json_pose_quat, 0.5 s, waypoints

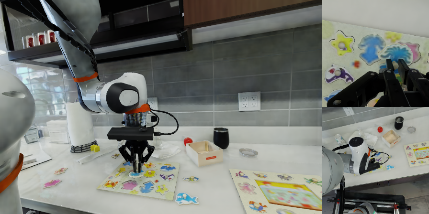R 353 -8 76, -2 4 -100, -38 92 5, 11. Camera -8 -313 352, 88 46 -11, 46 -89 -7
{"arm": {"position": [0.353, -0.008, 0.076], "rotation": [0.007, 0.195, -0.981, -0.024], "gripper": 0.011}}

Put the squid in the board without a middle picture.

{"arm": {"position": [0.362, -0.037, 0.054], "rotation": [0.021, 0.242, -0.970, -0.020], "gripper": 0.000}}
